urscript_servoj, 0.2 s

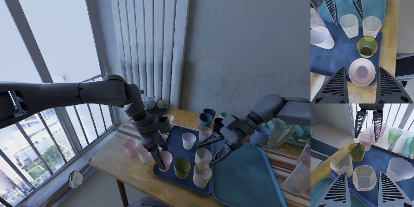R joints -3 -79 -87 -93 39 10 73, 272 -206 85, -13 70 -71, 99 17 -1, 89. L joints -10 49 89 -123 -38 53 -48, 257 -13 80, -7 -41 -91, -98 17 -1, 92. Base. Camera -118 26 580, 87 1 -50, 0 -100 0
servoj([-0.0581, -1.3827, -1.5113, -1.6286, 0.6774, 0.1685, 1.2737]) # right
rq_move(66) # right
servoj([-0.1696, 0.8606, 1.5466, -2.1451, -0.6691, 0.9266, -0.8290]) # left
rq_move(59) # left
set_base([0.000, 0.000, 0.0000])

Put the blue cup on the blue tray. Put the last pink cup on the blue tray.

servoj([-0.0024, -1.4333, -1.4973, -1.7572, 0.7050, 0.0062, 1.2136]) # right
rq_move(64) # right
servoj([-0.1879, 0.8852, 1.5252, -2.1536, -0.6940, 0.9348, -0.8470]) # left
rq_move(58) # left
